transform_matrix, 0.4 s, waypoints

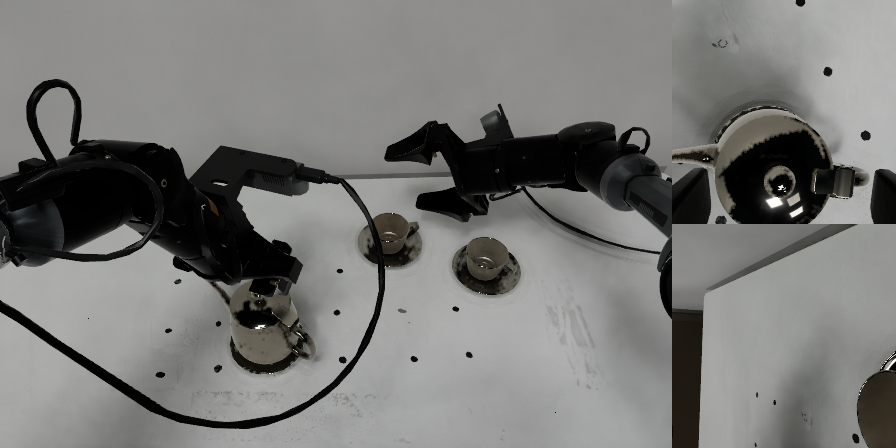R 569 -99 122, 37 83 -41, 7 -47 -88, 100. L 396 92 147, 30 -28 -91, -45 -88 12, 70. Camera 16 3 620, 69 0 -72, -2 -100 -2
right matrix: 0.928 0.069 0.367 0.569 -0.295 -0.467 0.833 -0.099 0.229 -0.881 -0.413 0.122; gripper: 0.100
left matrix: 0.840 -0.453 0.298 0.396 -0.377 -0.883 -0.281 0.092 0.391 0.123 -0.912 0.147; gripper: 0.070

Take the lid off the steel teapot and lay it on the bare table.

left matrix: 0.819 -0.477 0.320 0.377 -0.445 -0.879 -0.170 0.100 0.363 -0.004 -0.932 0.151
